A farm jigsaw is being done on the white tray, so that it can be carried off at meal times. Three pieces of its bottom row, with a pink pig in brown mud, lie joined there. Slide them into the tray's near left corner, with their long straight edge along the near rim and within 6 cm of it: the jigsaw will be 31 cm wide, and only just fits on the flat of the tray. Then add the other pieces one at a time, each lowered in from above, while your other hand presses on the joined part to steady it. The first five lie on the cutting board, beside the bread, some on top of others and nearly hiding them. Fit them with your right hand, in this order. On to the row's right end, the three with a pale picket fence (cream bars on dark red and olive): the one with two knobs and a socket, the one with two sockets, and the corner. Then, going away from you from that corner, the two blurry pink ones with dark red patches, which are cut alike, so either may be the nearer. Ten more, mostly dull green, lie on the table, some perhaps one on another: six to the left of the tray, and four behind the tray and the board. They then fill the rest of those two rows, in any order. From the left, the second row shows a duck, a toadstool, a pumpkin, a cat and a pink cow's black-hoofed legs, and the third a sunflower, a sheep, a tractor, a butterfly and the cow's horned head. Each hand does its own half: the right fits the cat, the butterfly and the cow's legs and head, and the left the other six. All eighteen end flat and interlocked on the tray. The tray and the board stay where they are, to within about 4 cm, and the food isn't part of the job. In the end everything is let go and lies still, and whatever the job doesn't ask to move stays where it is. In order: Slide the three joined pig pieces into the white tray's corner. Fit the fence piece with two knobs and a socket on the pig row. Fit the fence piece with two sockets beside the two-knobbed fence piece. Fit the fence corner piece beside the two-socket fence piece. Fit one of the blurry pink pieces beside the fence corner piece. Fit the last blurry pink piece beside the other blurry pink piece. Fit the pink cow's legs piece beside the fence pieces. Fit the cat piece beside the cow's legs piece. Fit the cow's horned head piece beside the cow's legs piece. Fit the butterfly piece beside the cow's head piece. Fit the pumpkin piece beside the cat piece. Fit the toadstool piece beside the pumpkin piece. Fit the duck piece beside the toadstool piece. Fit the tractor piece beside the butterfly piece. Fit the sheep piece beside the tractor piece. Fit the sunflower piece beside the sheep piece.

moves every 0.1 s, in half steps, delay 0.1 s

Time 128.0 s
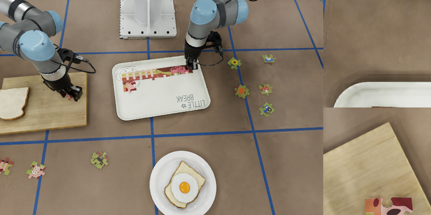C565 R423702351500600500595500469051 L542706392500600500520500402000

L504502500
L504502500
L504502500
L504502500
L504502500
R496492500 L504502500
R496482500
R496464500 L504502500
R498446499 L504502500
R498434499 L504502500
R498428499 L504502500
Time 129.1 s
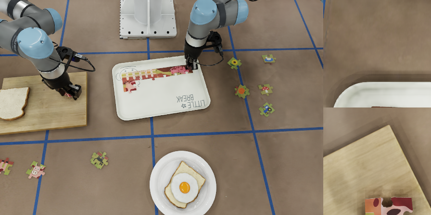C565 R423699351500600500595500469051 L542706392500600500520500402000

R498426499 L504502500
R496424498 L504502500
R496442498 L504502500
R496458498 L504502500
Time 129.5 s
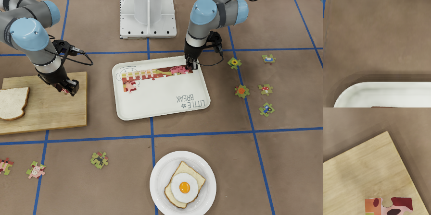C565 R423691351500600500595500469051 L542706392500600500520500402000

R498476499 L504502500
R498486499 L504502500
R498492499 L504502500
R498494499 L504502500
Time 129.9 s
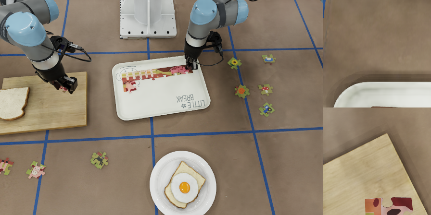C565 R423687351500600500595500469051 L542706392500600500520500402000

R498496499 L504502500
L504502500
L504502500
L504502500
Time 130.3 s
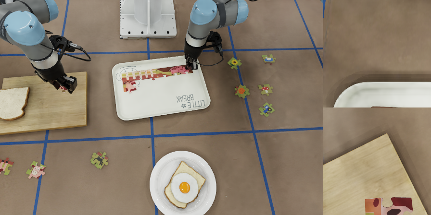C565 R423687351500600500595500469051 L542706392500600500520500402000

L504502500
L504502500
L504502500
R515508496500496500490 L504502500
R557522483500486500490 L504502500
R618540470500470500490 L504502500
R687556461500454500490 L504502500
R749564460500442500490 L504502500
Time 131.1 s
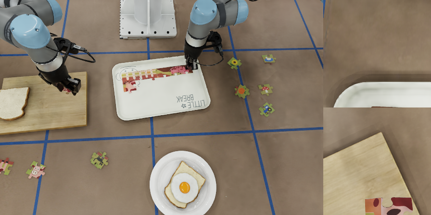C565 R428689349500600500597500474051 L542706392500600500520500402000

R709550471500452500490 L504502500
R735542480500448500490 L504502500
R742532489500446500490 L504502500
R741522498500448500490 L504502500
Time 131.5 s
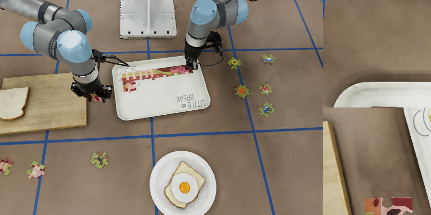C565 R455695345500600500600500496051 L542706392500600500520500402000

R705512504500456500490 L504502500
R644506506500470500490 L504502500
R589502506500482500490 L504502500
R548502505502490501490 L504502500
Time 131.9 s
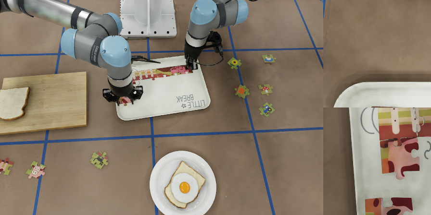C565 R479697344500600500599500514051 L542706392500600500520500402000

R524502504 L504502500
R514502504 L504502500
R507500503 L504502500
L504502500
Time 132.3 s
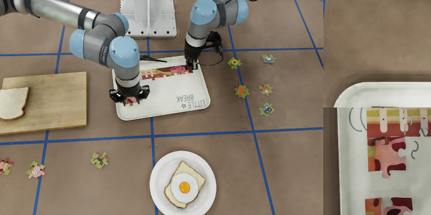C565 R484697345500600500598500517051 L542706392500600500520500402000

L504502500
L504502500
R496500500 L504502500
R496500500 L504502500
R496500500 L504502500
R496500500 L504502500
L504502500
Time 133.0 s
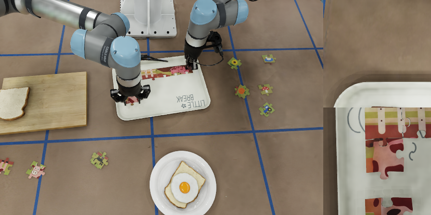C565 R484697345500600501598500518051 L542706392500600500520500402000

L504502500
L504502500
L504502500
L504502500
R500514511 L504502500
R496542535 L504502500
R492556549 L504502500
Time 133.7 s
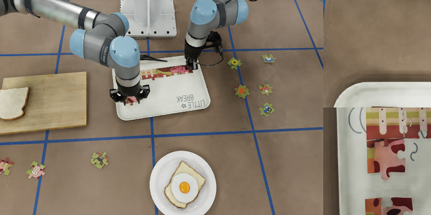C565 R484698345500600501598500517051 L542706392500600500520500402000

R493552547 L504502500
R494538534 L504502500
R496524520 L504502500
R497512512 L504502500
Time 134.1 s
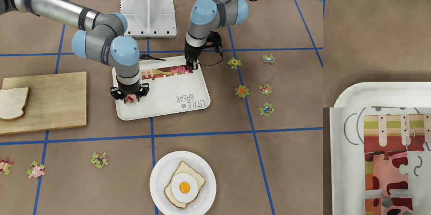C565 R483703350500600501598500517051 L542706392500600500520500402000

R498506506 L504502500
L504502500
L504502500
R500496496 L504502500
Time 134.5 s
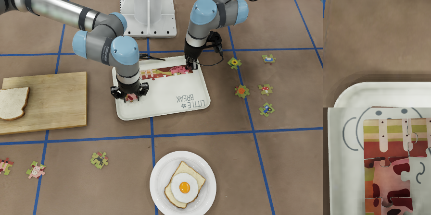C565 R483705352500600501598500517051 L542706392500600500520500402000

R500496496 L504502500
R500496496 L504502500
R502496496 L504502500
R502496496 L504502500
R502496496 L504502500
R503498497 L504502500
L504502500
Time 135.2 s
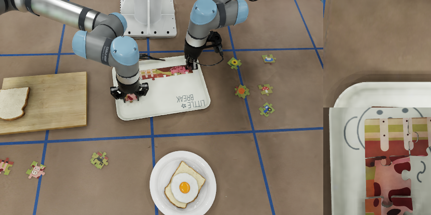C565 R482704351500600501598500517051 L542706392500600500520500402000

L504502500
L504502500
L504502500
L504502500
R499502502 L504502500
R499504502 L504502500
R499506502 L504502500
R499508502 L504502500
R499510502 L504502500
R499508502 L504502500
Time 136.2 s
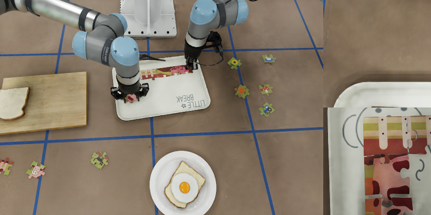C565 R483705351500600501598500517051 L542706392500600500520500402000

R498506504 L504502500
R498504504 L504502500
R498502504 L504502500
L504502500
L504502500
L504502500
L504502500
L504502500
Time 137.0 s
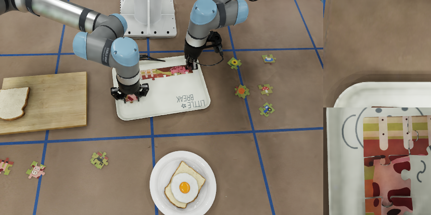C565 R483705351500600501598500517051 L542706392500600500520500402000

L504502500
L504502500
L504502500
L504502500
L504502500
R501500498498500499514 L504502500
R501500498498500499509 L504502500
R501500498498500499509 L504502500
R502500501500498500509 L504502500
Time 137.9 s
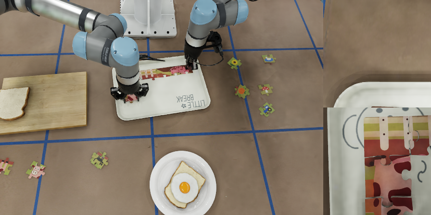C565 R482705351500600500598500517056 L542706392500600500520500402000

R502492501 L504502500
R502482501 L504502500
R500458500 L504502500
R502434501 L504502500
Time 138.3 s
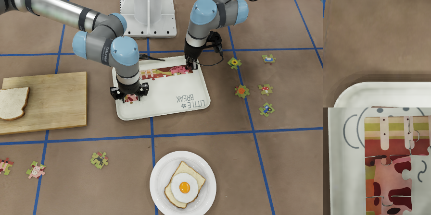C565 R482705351500600500598500518060 L542706392500600500520500402000

R501416498 L504502500
R502406496 L504502500
R502400496 L504502500
R502398496 L504502500
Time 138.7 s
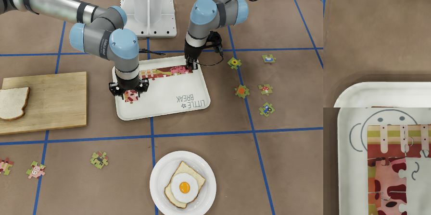C565 R482696352500600500598500518060 L542706392500600500520500402000

R502396496 L504502500
R501396498 L504502500
R501420498 L504502500
R501444498 L504502500
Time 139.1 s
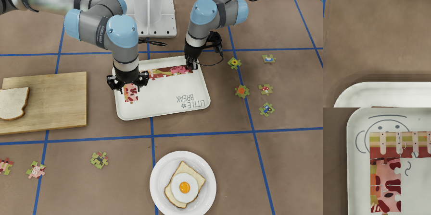C565 R482685352500600500598500518060 L542706392500600500520500402000

R501466498 L504502500
R502480496 L504502500
R502490496 L504502500
R501496498 L504502500
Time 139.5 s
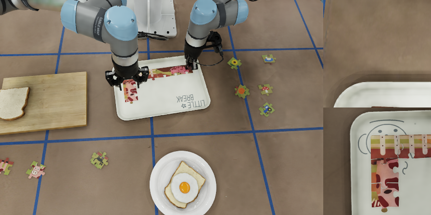C565 R482679352500600500598500518060 L542706392500600500520500402000

L504502500
R500504500 L504502500
R500506500 L504502500
R500506500 L504502500
R500506500 L504502500
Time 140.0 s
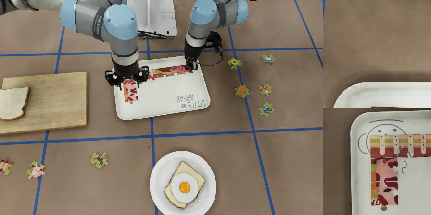C565 R483678351500600500598500518060 L542706392500600500520500402000

R500506500 L504502500
R499504502 L504502500
L504502500
L504502500
